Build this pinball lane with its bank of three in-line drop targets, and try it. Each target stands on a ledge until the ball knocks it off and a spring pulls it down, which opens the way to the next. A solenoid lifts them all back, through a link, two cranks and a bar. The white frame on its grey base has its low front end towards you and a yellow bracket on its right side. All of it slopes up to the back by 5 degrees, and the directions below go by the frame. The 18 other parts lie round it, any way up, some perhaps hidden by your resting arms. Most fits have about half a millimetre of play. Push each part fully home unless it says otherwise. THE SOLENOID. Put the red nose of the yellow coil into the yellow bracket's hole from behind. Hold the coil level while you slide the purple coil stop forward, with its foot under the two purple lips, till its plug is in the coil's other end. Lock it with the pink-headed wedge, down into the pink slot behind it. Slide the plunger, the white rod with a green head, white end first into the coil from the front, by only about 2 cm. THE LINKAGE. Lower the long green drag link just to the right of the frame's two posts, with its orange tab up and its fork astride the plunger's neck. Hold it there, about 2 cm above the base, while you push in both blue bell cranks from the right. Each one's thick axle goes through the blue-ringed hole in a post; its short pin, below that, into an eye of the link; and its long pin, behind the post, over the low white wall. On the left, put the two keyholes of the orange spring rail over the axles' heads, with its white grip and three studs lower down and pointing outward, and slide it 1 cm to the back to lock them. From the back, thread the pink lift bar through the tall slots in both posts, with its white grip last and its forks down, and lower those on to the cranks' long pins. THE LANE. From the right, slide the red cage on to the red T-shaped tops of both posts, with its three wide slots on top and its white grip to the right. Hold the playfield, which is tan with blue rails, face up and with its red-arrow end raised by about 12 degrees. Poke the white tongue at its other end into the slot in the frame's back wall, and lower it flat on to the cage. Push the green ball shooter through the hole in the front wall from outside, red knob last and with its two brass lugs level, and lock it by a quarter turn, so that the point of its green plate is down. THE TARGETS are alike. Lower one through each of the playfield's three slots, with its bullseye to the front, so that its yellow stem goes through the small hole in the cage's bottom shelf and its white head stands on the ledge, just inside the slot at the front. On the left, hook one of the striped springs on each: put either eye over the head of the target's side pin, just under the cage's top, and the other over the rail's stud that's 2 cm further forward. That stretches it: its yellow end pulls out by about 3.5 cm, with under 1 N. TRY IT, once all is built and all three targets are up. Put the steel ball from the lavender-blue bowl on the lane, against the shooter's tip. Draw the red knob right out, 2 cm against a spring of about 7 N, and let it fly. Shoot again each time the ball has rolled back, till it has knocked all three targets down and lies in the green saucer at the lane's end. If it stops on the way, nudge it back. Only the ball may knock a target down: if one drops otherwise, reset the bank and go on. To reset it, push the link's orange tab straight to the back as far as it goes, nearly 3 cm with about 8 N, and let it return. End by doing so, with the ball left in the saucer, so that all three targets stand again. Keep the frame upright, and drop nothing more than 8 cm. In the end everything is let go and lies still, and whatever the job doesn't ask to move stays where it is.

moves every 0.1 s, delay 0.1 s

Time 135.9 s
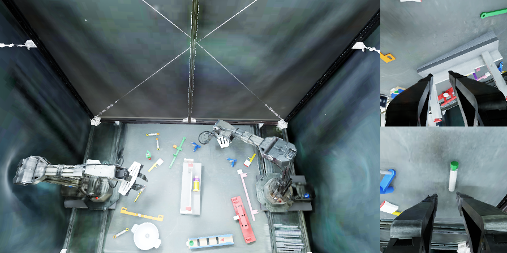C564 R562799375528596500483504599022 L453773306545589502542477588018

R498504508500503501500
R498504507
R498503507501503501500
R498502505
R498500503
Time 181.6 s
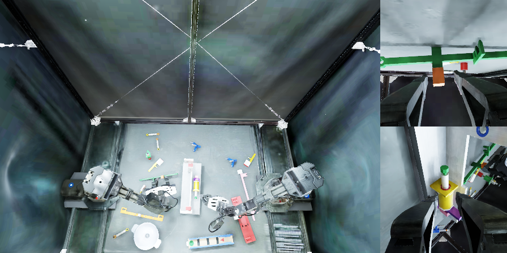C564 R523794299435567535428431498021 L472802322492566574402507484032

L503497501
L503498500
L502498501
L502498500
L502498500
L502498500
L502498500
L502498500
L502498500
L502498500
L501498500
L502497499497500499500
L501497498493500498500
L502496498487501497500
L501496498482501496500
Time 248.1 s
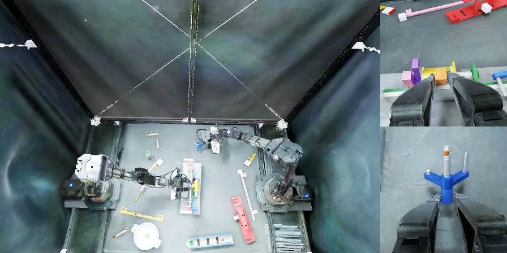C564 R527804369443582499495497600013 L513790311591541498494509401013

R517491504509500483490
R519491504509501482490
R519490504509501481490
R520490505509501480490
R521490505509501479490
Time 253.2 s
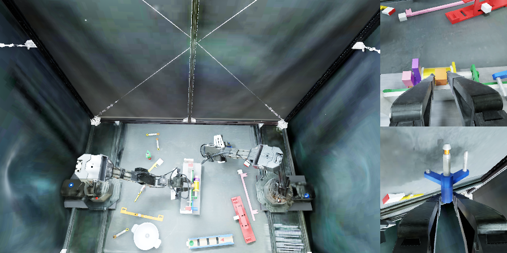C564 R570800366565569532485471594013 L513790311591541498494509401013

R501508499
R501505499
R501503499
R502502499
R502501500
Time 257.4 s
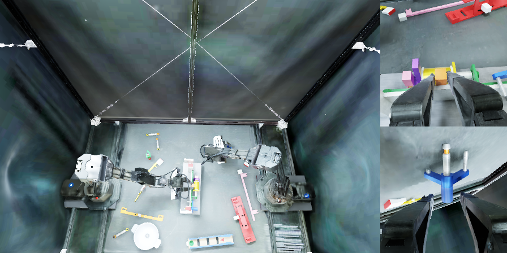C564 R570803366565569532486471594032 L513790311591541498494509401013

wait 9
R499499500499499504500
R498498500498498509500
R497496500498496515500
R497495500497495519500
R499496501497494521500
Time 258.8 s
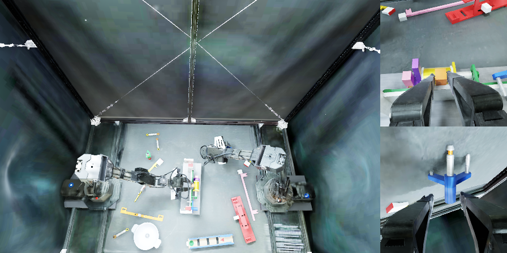C564 R568803365554578533485471594032 L513790311591541498494509401013

R500497502497494522500
R500498502496494522500
R500499502496494522500
R500500502497494522500
R500500502497494522500
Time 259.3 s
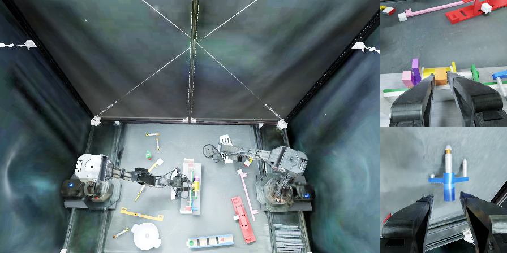C564 R568803365526591532484471594032 L513790311591541498494509401013

R500500502497494522500
R500500502497494522500
R500500502497495522500
R499501502496495523500
R498502502497496521500
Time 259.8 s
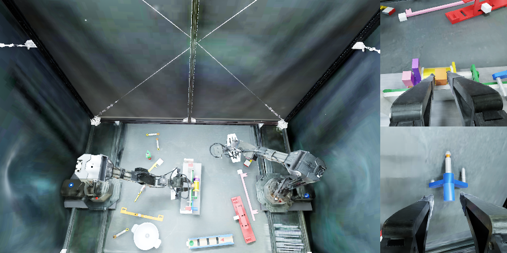C564 R568804365493596528481471594032 L513790311591541498494509401013

R498503503497498518500
R498503503498499514500
R498502504498501511500
R498501504499501508500
R499501503499502506500
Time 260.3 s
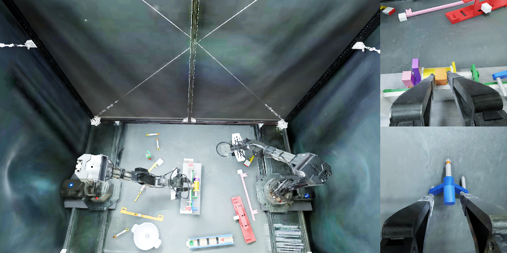C564 R567805366471593523481471594032 L513790311591541498494509401013

R500501503499502504500
R500500503500502503500
R500500503
R501500503
R501500503
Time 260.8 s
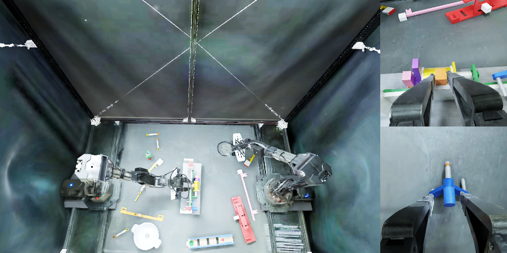C564 R566805366468592523483471594032 L513790311591541498494509401013

R501500503
R501500503
R501500503
R501500503
R501499504
R501499504
R500499503
R500499502
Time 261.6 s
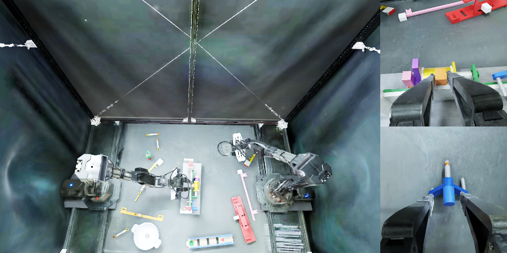C564 R567805366468592523483470594032 L513790311591541498494509401013

R499499502
R499500502
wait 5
R500500501500500500469
R500500502500500500469
R500500502500500500482
R501500501500500500488
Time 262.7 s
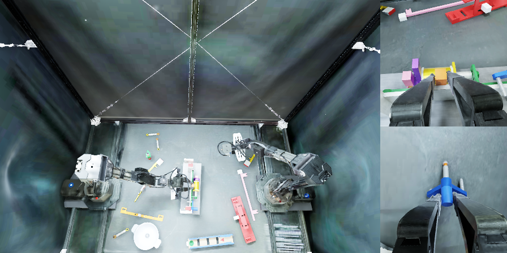C564 R567805366467592523484470594013 L513790311591541498494509401013

R500500501500500500488
R500500501500500500488
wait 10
R500494500
R500488500
R498477501
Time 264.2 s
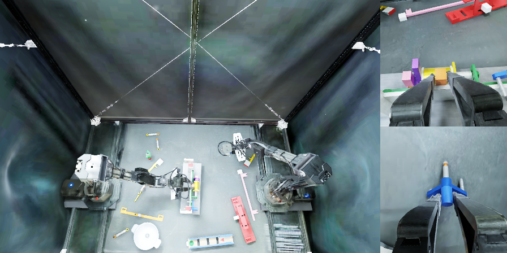C564 R567805366468592523483471594013 L513790311591541498494509401013

R497469502
R489467495505499507490
R483469488507498512490
R478473481510498516490
R477479475510497517490
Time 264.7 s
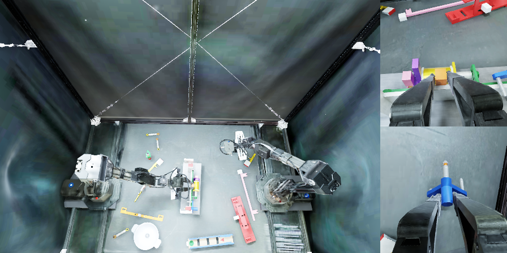C564 R563792364457586529486463592013 L513790311591541498494509401013

R474488476511499517490
R471495479511501517490
R466501479510501516490
R463504479508500515490
R476505485504500510490
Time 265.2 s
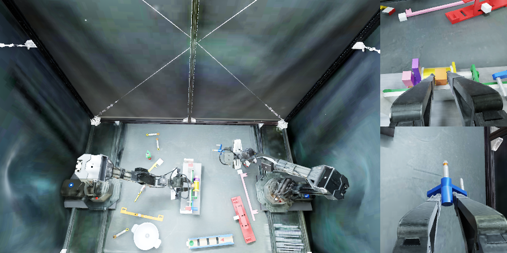C564 R550788356439569540496447585013 L513790311591541498494509401013

R478505483502498509490
R475507479502497510490
R472507475502494510490
R472506470501493511490
R476504471500493510490
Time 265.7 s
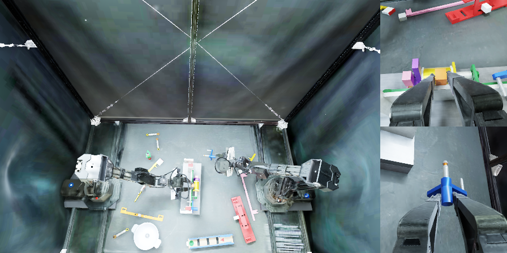C564 R538790348428556540503444583013 L513790311591541498494509401013

R479504471499493509490
R484503473499493508490
R488503477499494506490
R491503481498495505490
R494503483498496504490
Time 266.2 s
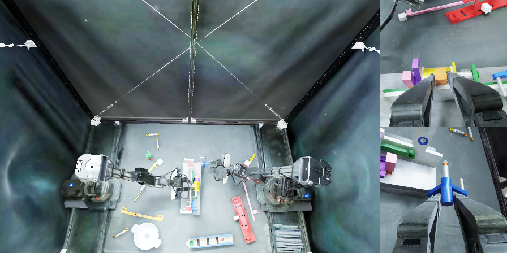C564 R530790338418547533503446584013 L513790311591541498494509401013

R496503487499497503490
R497503488499497502490
R498503489498497502490
R498502489498497502490
R498503488498497502490
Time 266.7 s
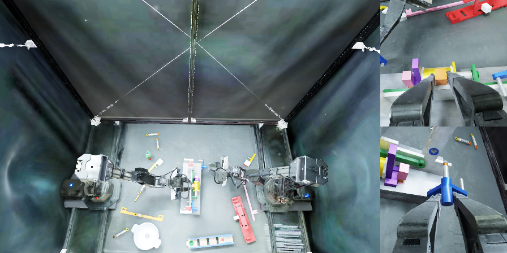C564 R528790335415544530503447585013 L513790311591541498494509401013

R498503487499497502490
R498502489
R500502492
R501502494
R502503496
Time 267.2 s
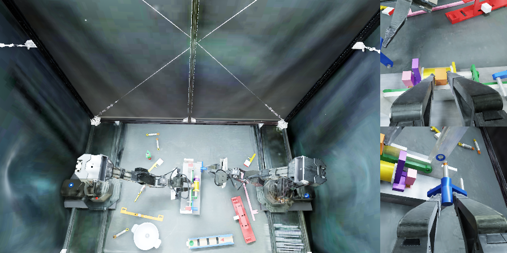C564 R526790332414542528502447585013 L513790311591541498494509401013

R501502496
R501502496
R501502496
R501502495
R501502496
R501502495
R501502495
R501502495
R501501496
R502502496
R499502495498499500490
R497503495
R495503496
R492502496
R492499496
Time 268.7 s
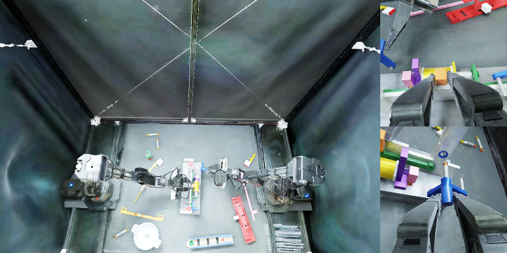C564 R526792332414544527501448586013 L513790311591541498494509401013

R494498495
R495497496
R496497496
R496497496
R496498496
R496498496
R496497496
R497498496
R496497496
R497498497
R497498498
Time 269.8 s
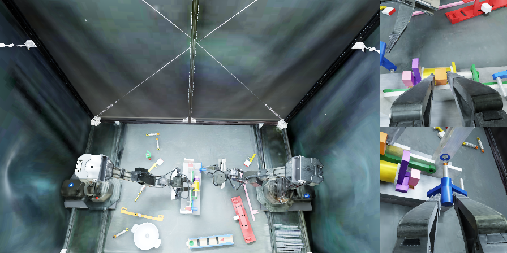C564 R525792331414543527501449586013 L513790311591541498494509401013

R497498498
R498498498
R498498498
R498498498
R498498498
R498498498
R498498498
R498498498
R498498498
R498498498
R498498498
R498498498
R498498498
R498498498
R498498498
R498498498
R498498498
R498498498
R498498498
R499499498
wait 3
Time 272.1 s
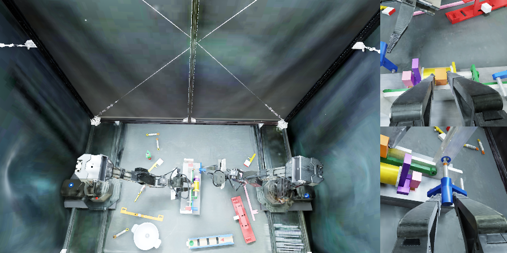C564 R524792331414543526501449586013 L513790311591541498494509401013

hold
R499499500
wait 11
R498500501
R496499501
R494500500
R494501500500501500490
R495501500
R496500500
R498500500
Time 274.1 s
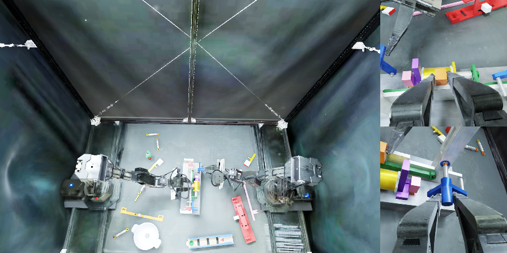C564 R523791331414543527502450586013 L513790311591541498494509401013

hold
hold
hold
hold
hold
hold
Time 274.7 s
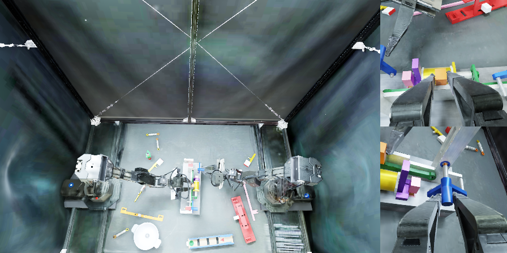C564 R523791331414543527502449586013 L513790311591541498494509401013

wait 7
R497500500
R493500500
R492500501
R492500500
R494500500
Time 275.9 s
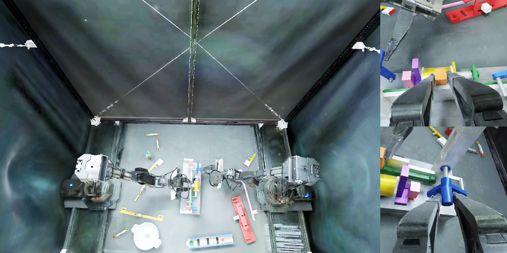C564 R520791331414542527502449586013 L513790311591541498494509401013

R494500501
R494500501
R495500501
R498500501
R499500500
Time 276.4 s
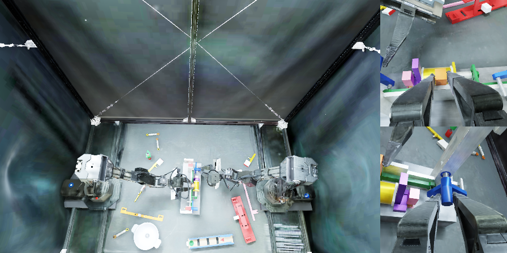C564 R518791331414542527502449586013 L513790311591541498494509401013

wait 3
R498500500
R496500500
R495500500
R495500500
R495500501501500500490
R494500501
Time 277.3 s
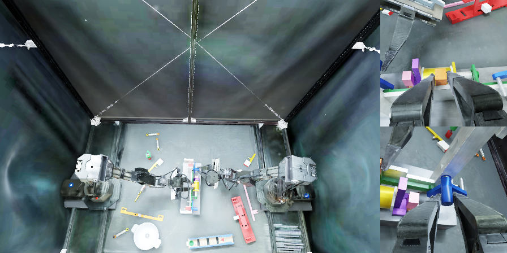C564 R516791331414542527502449586013 L513790311591541498494509401013

R496500500
R497500500
R497500500
R497500500
R497500501
R497500501
R497500501
R497500500
R497500501
R497500501
R497500501
R497500501
R497500501
R497500501
R497500501
R499500500500500500514
R502500500500500500512
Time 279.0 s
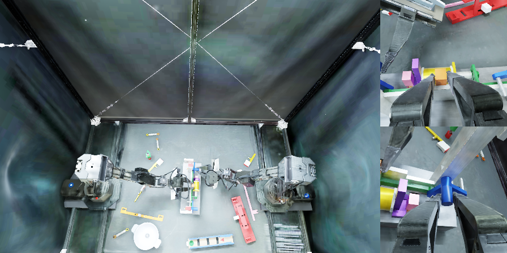C564 R516791331414542528502448586014 L513790311591541498494509401013

R502500500500500500509
R504502501
R503501501
R503501501
R504502501
R504502501
R504501502
R504501502
R504501502
R504501502
R504502501
R504501502
R504502502
R504502501
R504502502
R504502501 L500500500500500500514
R504502502 L500500501500500500512
R504502501 L500500500500500500509
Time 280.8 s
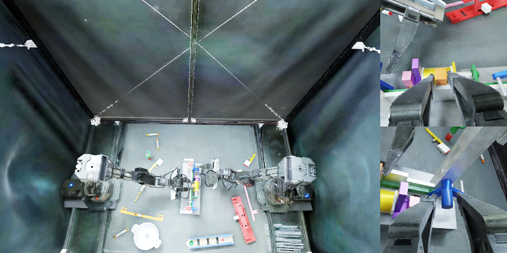C564 R515791331413541527502448585024 L513790311591541498494509401019

R504502501
R504502502
R504502502
R504502501
R504502501
R504502501
R503501501
R504502501
R503501501
R503501501
R503501501
R503501501
R503501501
R503502501
R503501501
R503501501
R508500499 L495498500500500500506
R513497498 L489495501500500500506
R520494496 L479490501
R524492493 L473486501
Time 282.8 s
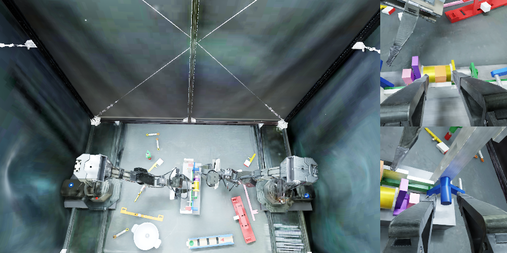C564 R518790331413541528503448586024 L511789310591541498494509401029

R524493492 L472493500495497503500
R522494491 L474501497490495507500
R515498495 L478509494487493511500
R508502497 L481513491485492513500
R504505499 L483515488485492513500
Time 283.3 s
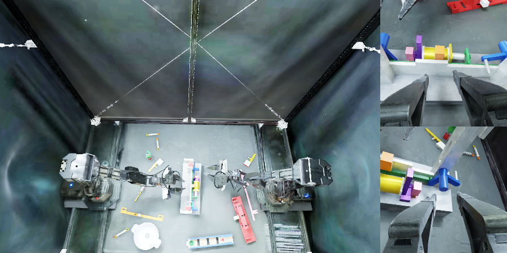C564 R525786328413541528503448586024 L501789311587549500501497400029

R503504499 L482515486484492513500
R503504499 L482513486485491513500
R503504499 L481512487485491513500
R503504499 L481511485485491513500
R503504499 L480510486485490513500
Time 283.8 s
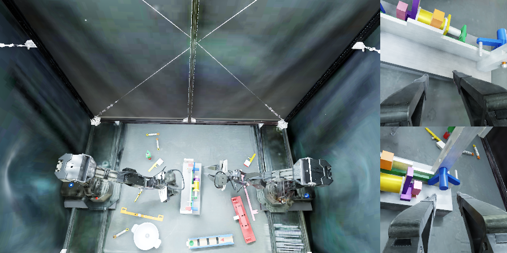C564 R525786328413541528503449586024 L494795306576565498519475405029

R503504499 L480510485486490514500
R502503499 L480509484486490514500
R502503499 L479507484487490514500
R502503499 L480504484489490513500
R502503500 L480502484490491513500
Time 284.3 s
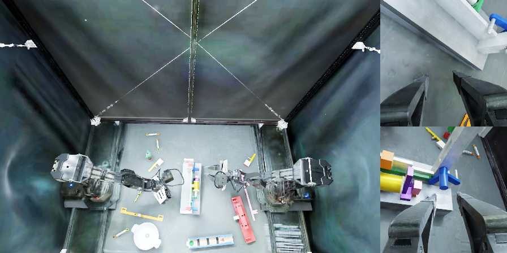C564 R525786328413541528503449586024 L482801300559580493546459421029

R502503499 L480502483490491513500
R502503499 L479501483490490513500
R502503499 L477501482490489514500
R502503499 L476500483490489514500
R502503500 L475499482490489515500
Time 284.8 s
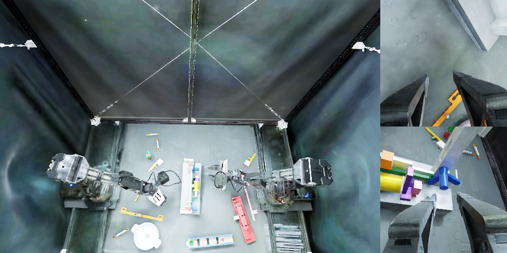C564 R525786328413541528503449586024 L471803293542590489568460438029

R502503499 L475498483491489515500
R502503499 L474497482491489515500
R502503499 L473496482492489516500
R502503499 L472495482492488516500
R502503500 L471494483493488517500
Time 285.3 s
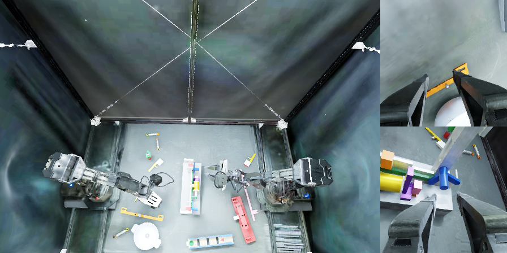C564 R525786328413541528503449586024 L460802287525595483585470457029

R502503499 L472493483494489516500
R502503500 L481494488496494511500
R502502500 L484495490497495509500
R501502500 L485495491498495509500
L485495491498495509500
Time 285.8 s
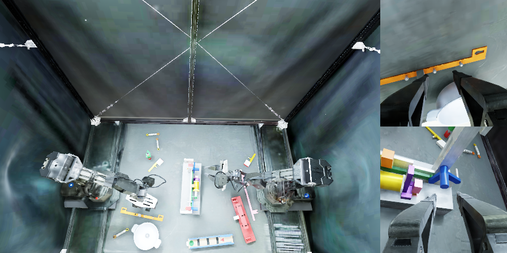C564 R526786328413542528503449586024 L450800282509597478595485472029

L491496493499497506500
R501502500 L492496494499498505500
L493496494499498505500
L492496495499498505500
R501502500 L493497495499498504500
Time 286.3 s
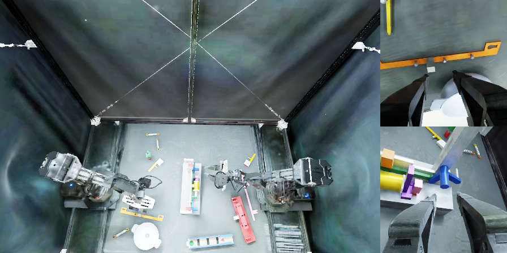C564 R526786328413542528503449586024 L445798279501597477597494479029

L494497495499498504500
L493497495499498504500
L492497496499499505500
L495498497500500503500
L498499497
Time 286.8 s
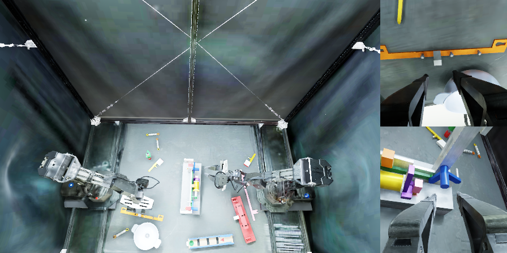C564 R526786328413542528503449586024 L443797278497597475598498482029

L500499498
L500499498
hold
hold
hold
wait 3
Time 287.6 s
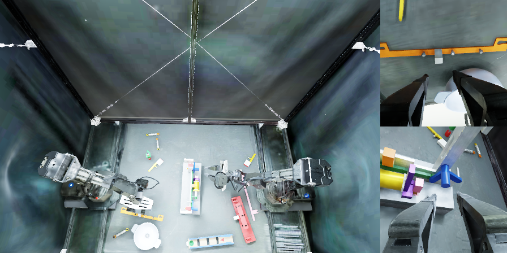C564 R526787328414542527502449586024 L442797278497597475598499481029

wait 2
L500506499499500501491
L499511498499500501491
L499513499499501501494
L497513500
L495513500
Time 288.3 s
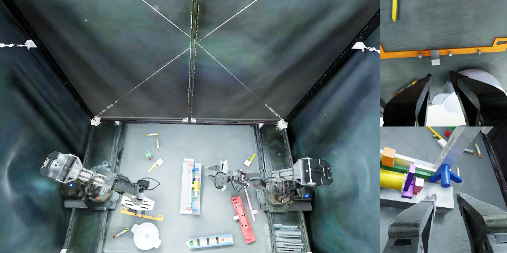C564 R526787328414542527502449586024 L443799277497597474598498481021

L493513500
L493513499
L493513499
L494510500
L493507501
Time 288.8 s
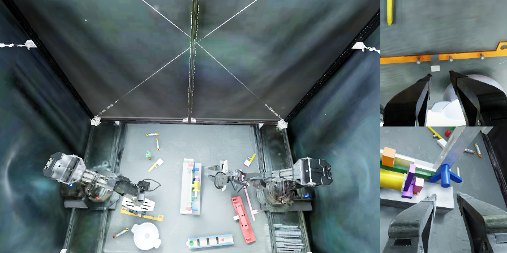C564 R526787328414542527502449586024 L444803276497597474598498481021

L494505502
L494505501
L494505501
L494504502
L494504502
L494504502
L494504502
L494504502
L495503501
L496502501
